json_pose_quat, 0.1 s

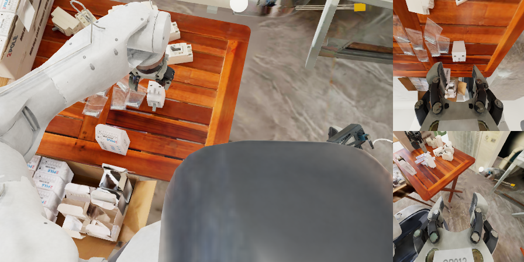R 384 -143 166, 62 68 -40, 71 -70 -7, 62. L 465 239 114, 1 0 -100, 5 -100 0, 63. Camera 31 43 1138, 31 7 -95, 21 -98 0
{"right": {"position": [0.384, -0.143, 0.166], "rotation": [0.240, -0.778, -0.307, -0.493], "gripper": 0.062}, "left": {"position": [0.465, 0.239, 0.114], "rotation": [0.002, 1.000, 0.025, 0.005], "gripper": 0.063}}

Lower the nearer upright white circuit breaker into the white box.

{"right": {"position": [0.381, -0.141, 0.163], "rotation": [0.244, -0.776, -0.313, -0.491]}, "left": {"position": [0.469, 0.238, 0.112], "rotation": [0.002, 1.000, 0.026, 0.003], "gripper": 0.062}}
